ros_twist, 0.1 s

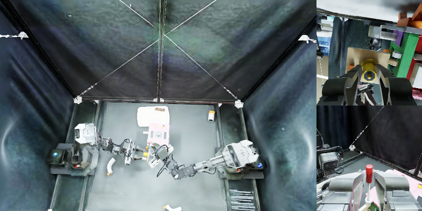R 53 42 239, 74 64 -21, 66 -75 3, 11. L 19 69 113, -14 -99 1, 98 -14 -15, 21. Camera -212 12 1254, 44 -1 -90, 2 -100 2

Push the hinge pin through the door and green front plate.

right_twist: {linear: {x: -0.002, y: 0.000, z: -0.005}, angular: {x: 0.00, y: 0.00, z: 0.00}}
right_gripper: {position: 0.000}
left_twist: {linear: {x: 0.000, y: 0.000, z: 0.000}, angular: {x: 0.00, y: 0.00, z: 0.00}}
left_gripper: {position: 0.000}
